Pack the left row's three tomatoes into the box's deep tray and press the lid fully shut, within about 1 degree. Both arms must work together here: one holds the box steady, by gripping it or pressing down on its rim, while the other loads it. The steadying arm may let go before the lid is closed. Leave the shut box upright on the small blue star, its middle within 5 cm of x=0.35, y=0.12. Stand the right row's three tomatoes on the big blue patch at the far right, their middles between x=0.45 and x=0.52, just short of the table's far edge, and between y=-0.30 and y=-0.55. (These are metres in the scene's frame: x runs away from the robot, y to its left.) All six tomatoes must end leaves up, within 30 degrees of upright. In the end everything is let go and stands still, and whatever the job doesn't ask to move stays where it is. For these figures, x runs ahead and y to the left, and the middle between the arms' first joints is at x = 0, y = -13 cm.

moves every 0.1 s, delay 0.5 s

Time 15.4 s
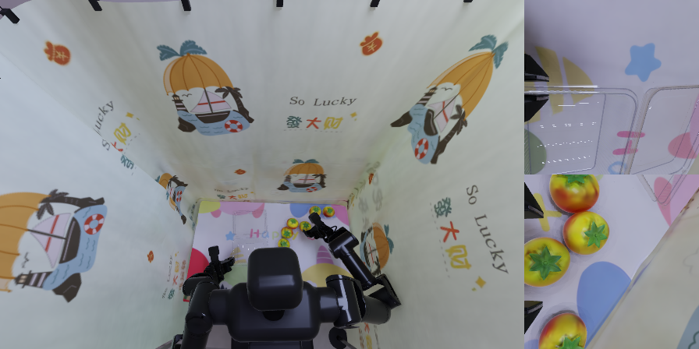C563 R558839335465583544578500563078e607764238 L446851289535583544591459504012e421765193

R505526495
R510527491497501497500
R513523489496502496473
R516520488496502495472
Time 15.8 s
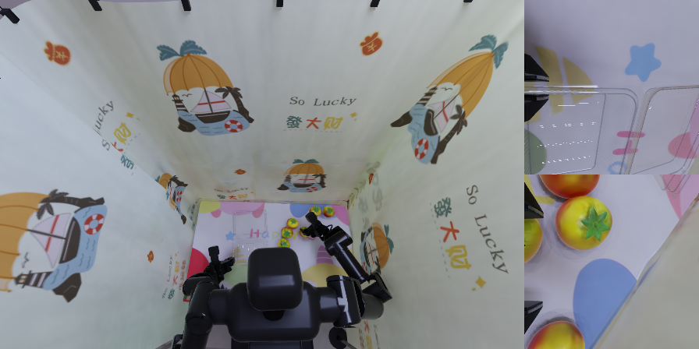C563 R554848340463581545577500563079e602768242 L446851289535583544591459504012e421765193

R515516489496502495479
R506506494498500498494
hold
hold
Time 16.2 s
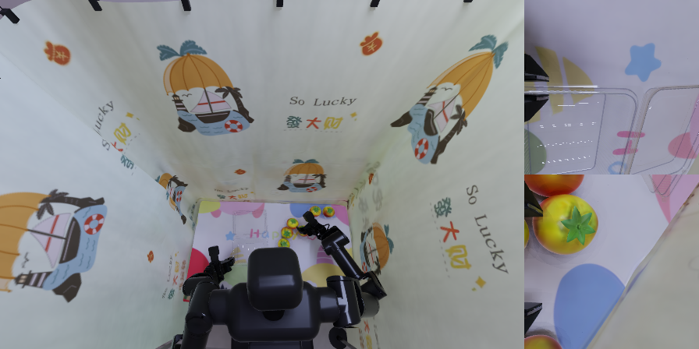C563 R552852341461580546577501564074e600769243 L446851289535583544591459504012e421765193

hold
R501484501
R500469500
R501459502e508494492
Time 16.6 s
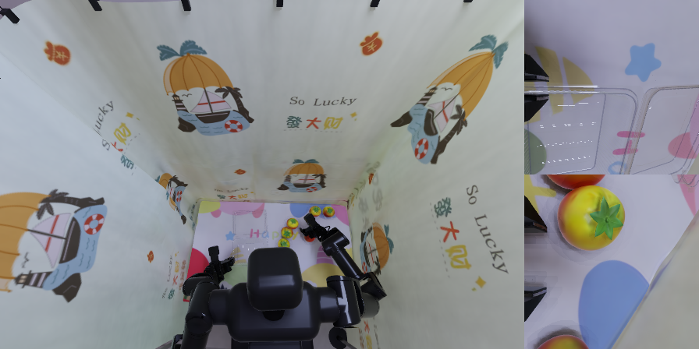C563 R555856338465583543578500562053e600769243 L446851289535583544591459504012e421765193

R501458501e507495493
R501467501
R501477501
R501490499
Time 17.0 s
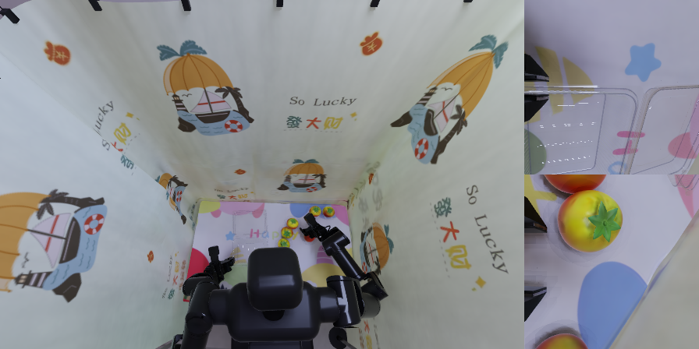C563 R555848338465583543578500563053e602768242 L446851289535583544591459504012e421765193

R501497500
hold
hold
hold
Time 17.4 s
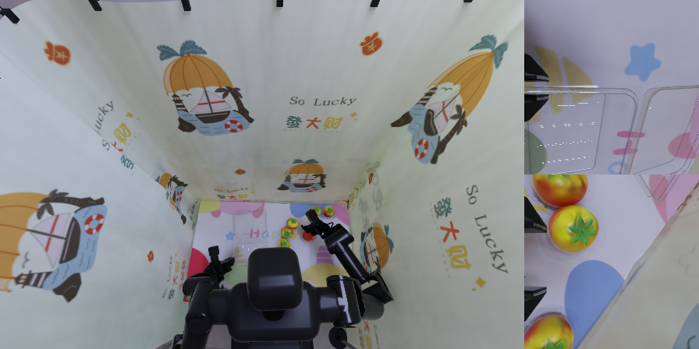C563 R555837338465583543578500563053e604766241 L446851289535583544591459504012e421765193

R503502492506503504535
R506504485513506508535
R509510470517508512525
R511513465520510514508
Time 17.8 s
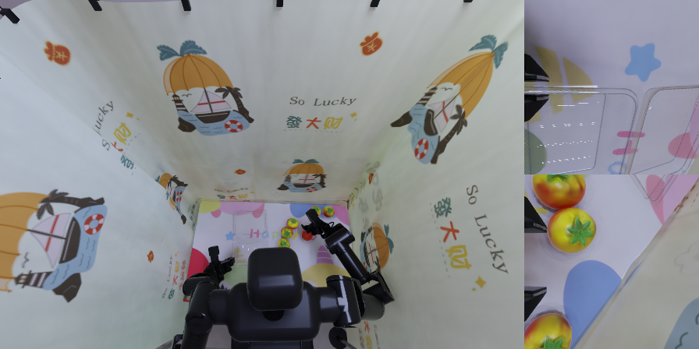C563 R555836338465583543578500563053e605766238 L446851289535583544591459504012e421765193

R513516460520511514500
R513516461520511514500
R511514466518509513500
R509513471515508511500
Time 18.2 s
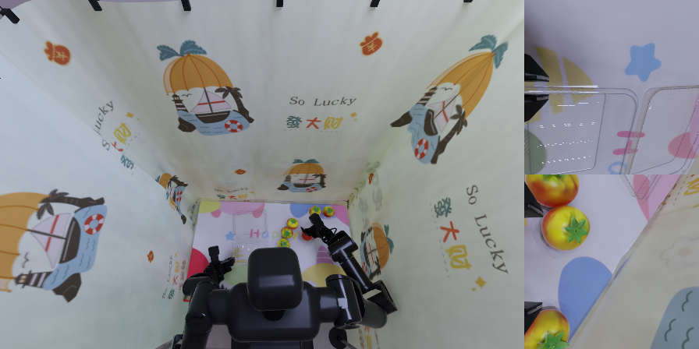C563 R556834336460568561582497558087e603765227 L446851289535583544591459504012e421765193

R506509481511506508500
R503507488507504506500
R501503497504502503500
R499502500
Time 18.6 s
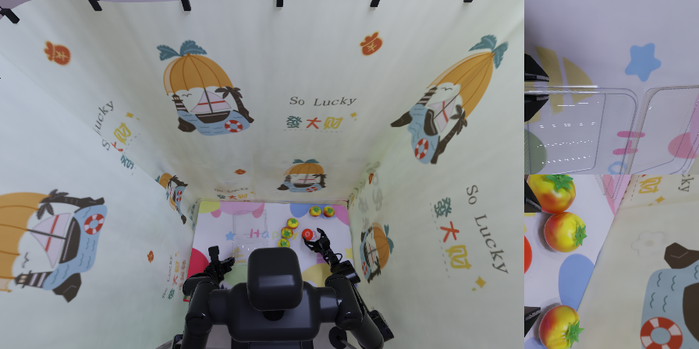C563 R561838322459536584590497544087e593766210 L446851289535583544591459504012e421765193

R498499501
hold
hold
hold
